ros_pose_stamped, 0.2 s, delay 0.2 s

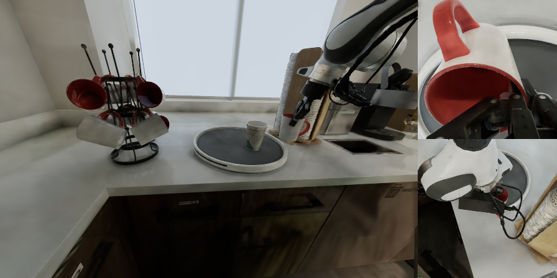R 522 -119 162, 25 9 -96, -49 87 -5, 7. Camera 271 494 326, 74 -53 -41, -57 -82 3
pose: {position: {x: 0.5224, y: -0.1187, z: 0.1618}, orientation: {x: -0.253, y: 0.958, z: 0.010, w: 0.135}}
gripper: {position: 0.0070}

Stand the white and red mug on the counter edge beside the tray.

pose: {position: {x: 0.4167, y: -0.1065, z: 0.1209}, orientation: {x: -0.377, y: 0.915, z: 0.032, w: 0.140}}
gripper: {position: 0.0002}
